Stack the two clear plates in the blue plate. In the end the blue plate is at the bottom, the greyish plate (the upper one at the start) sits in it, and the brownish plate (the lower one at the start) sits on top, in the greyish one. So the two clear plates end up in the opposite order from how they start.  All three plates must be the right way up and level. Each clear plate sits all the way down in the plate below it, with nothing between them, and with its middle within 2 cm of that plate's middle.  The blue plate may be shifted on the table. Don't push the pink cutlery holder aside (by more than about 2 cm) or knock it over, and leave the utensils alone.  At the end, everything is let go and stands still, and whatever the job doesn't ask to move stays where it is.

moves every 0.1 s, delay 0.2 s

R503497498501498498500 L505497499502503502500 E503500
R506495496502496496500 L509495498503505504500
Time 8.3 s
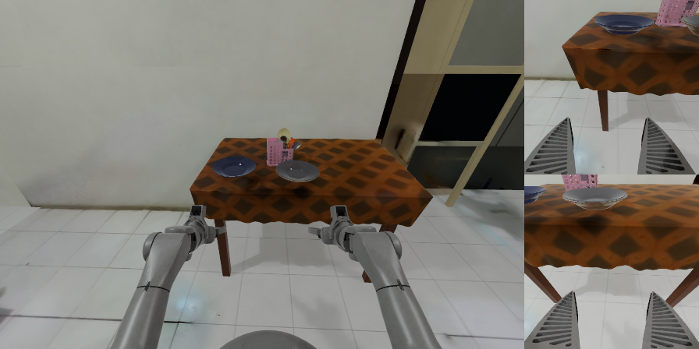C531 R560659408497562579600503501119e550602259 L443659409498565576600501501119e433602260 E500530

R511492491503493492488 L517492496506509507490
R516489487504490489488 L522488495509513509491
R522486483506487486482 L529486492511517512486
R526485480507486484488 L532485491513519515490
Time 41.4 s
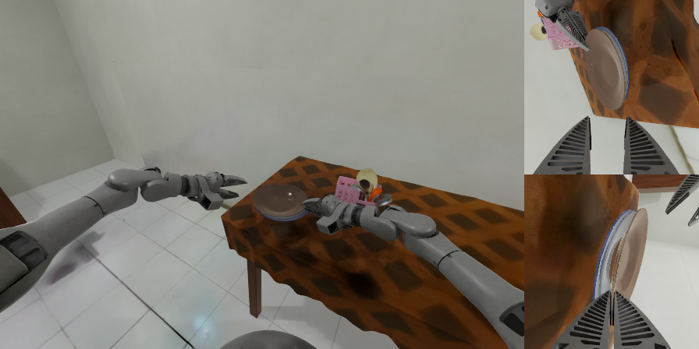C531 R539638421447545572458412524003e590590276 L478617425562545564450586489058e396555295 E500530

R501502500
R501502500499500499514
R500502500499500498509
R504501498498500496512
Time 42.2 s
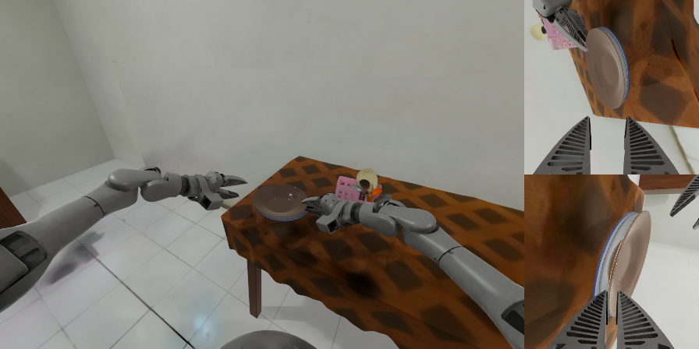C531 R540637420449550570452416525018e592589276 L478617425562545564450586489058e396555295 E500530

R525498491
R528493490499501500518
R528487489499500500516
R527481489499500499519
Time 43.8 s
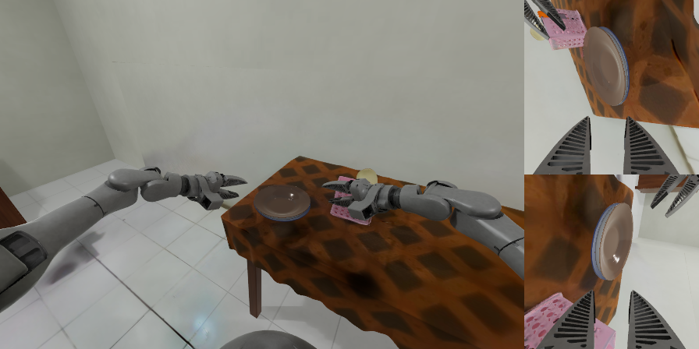C531 R559618414450550571452416526059e605583270 L478617425562545564450586489058e396555295 E500530

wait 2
R498504499501501500493
R496509498501502501493
R491519496502503502474
R488526495503504502478
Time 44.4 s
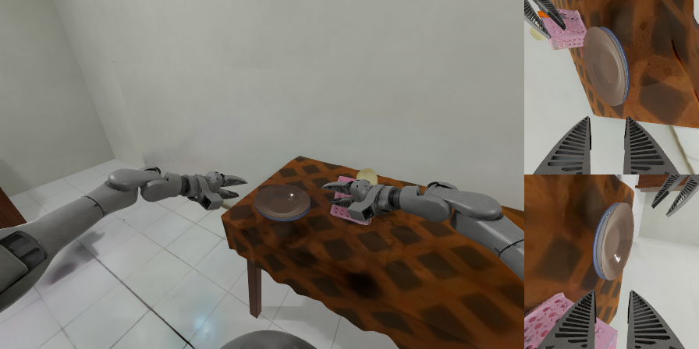C531 R558620413451550571453416526051e604584268 L478617425562545564450586489058e396555295 E500530

R482530495503506503462
R476532497504508504473
R477526497503506504491
R480515500502505504500
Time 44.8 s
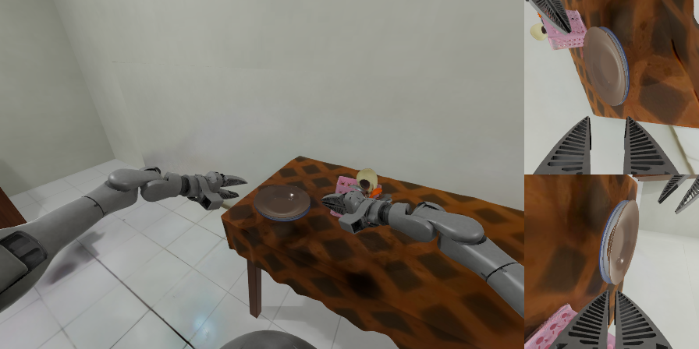C531 R554630413456544578458413526000e599590262 L478617425562545564450586489058e396555295 E500530

R483507504503505503500
R482505504502502502500
R484503504
R489501506
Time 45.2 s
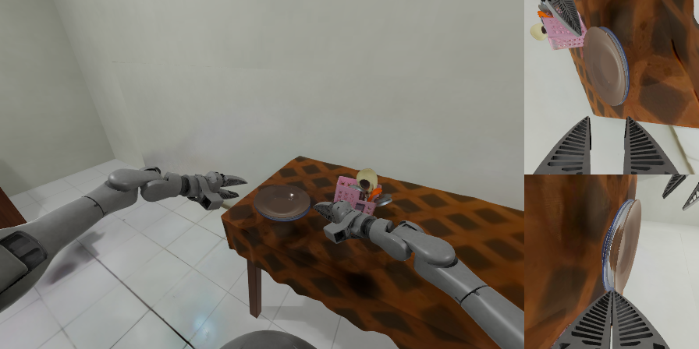C531 R547635414459540582464411526000e592595259 L478617425562545564450586489058e396555295 E500530

R491500506
R493500504
R493500503
R500499499
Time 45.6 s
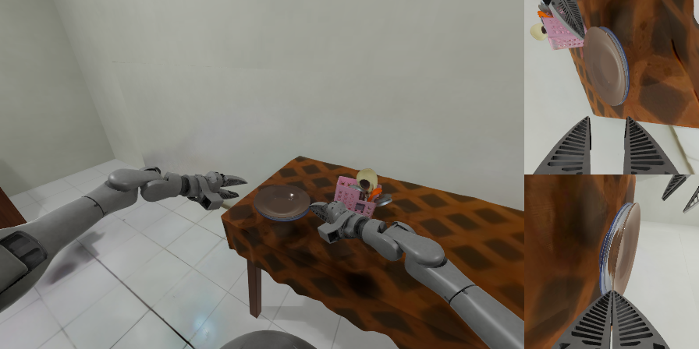C531 R544635416459540582464410526000e590596260 L478617425562545564450586489058e396555295 E500530

R506498495
R517493489
R524489484
R528480480
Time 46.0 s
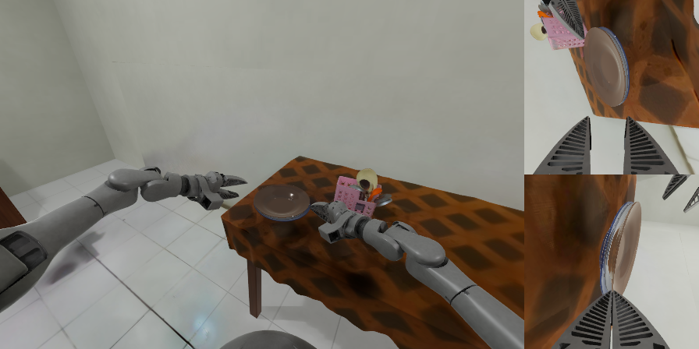C531 R548634414459540582464410526000e593595258 L478617425562545564450586489058e396555295 E500530

R529473478
R523469481
R515470485
R505482491
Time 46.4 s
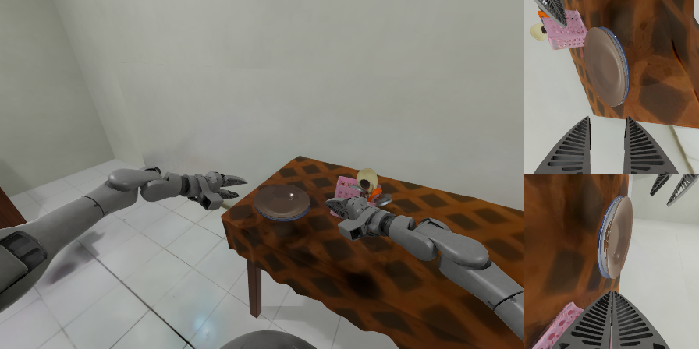C531 R560622408459539582464410525000e600591252 L478617425562545564450586489058e396555295 E500530

R500496495e508494497
R498502498e505496498
R498501499
R497501499
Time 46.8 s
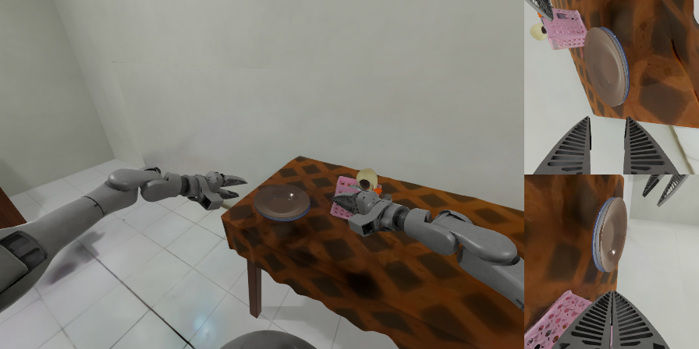C531 R562617406459540582463411526000e604588250 L478617425562545564450586489058e396555295 E500530

R497501499
R497501499
hold
hold
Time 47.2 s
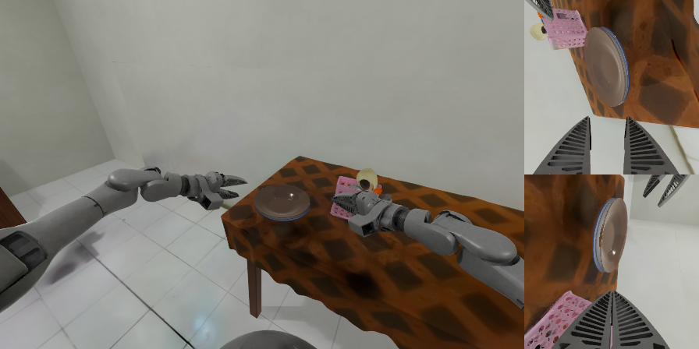C531 R562618405459540582463411525000e605588250 L478617425562545564450586489058e396555295 E500530

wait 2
R500500500500500500540
R500500500500500500540
R500499500500500499540
R500499500500500499525
R501500500500500500515
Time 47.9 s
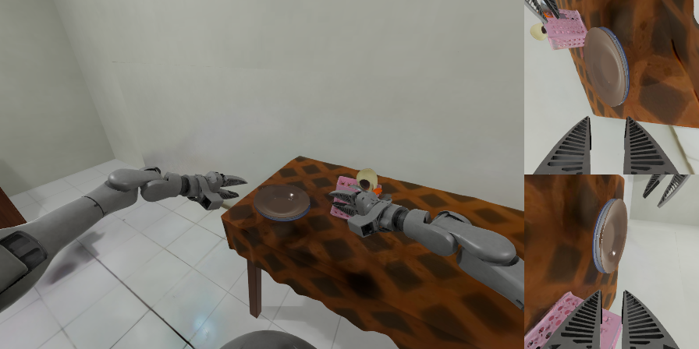C531 R561617405459540582463410525044e605588250 L478617425562545564450586489058e396555295 E500530

R501501500500500500506
hold
hold
hold
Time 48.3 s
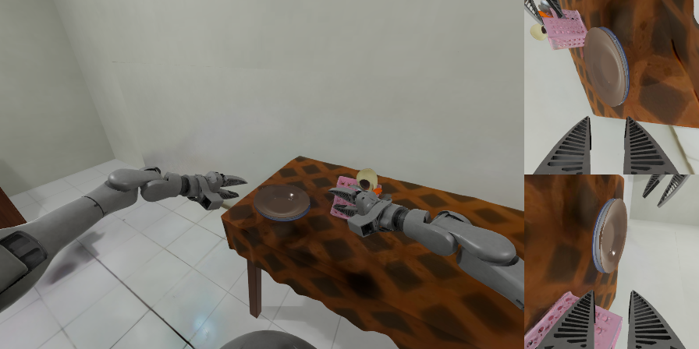C531 R561617405459540582463410525059e605588250 L478617425562545564450586489058e396555295 E500530

hold
hold
hold
hold
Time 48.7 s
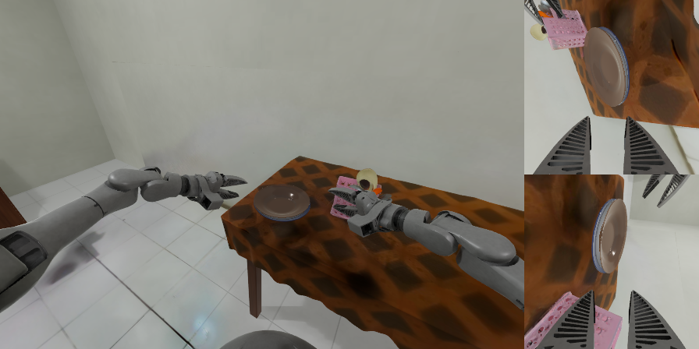C531 R561617405459540582463410525059e605588250 L478617425562545564450586489058e396555295 E500530

hold
hold
hold
hold
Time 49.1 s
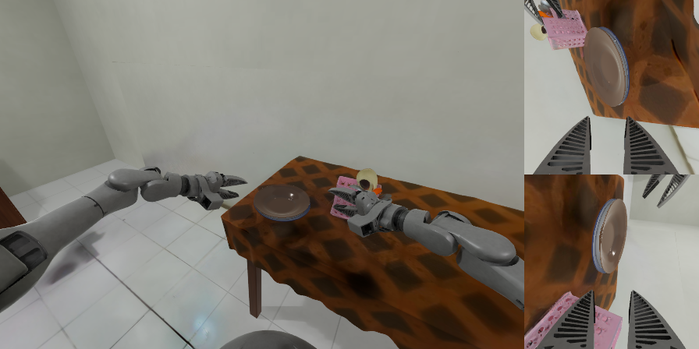C531 R561617405459540582463410525059e605588250 L478617425562545564450586489058e396555295 E500530

hold
hold
hold
hold
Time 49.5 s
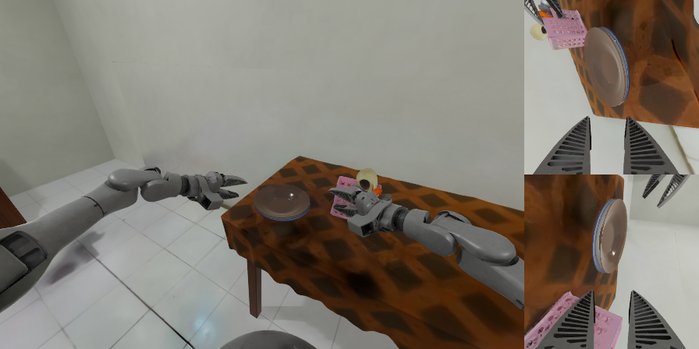C531 R561618405459540582463410525059e605588250 L478617425562545564450586489058e396555295 E500530

done
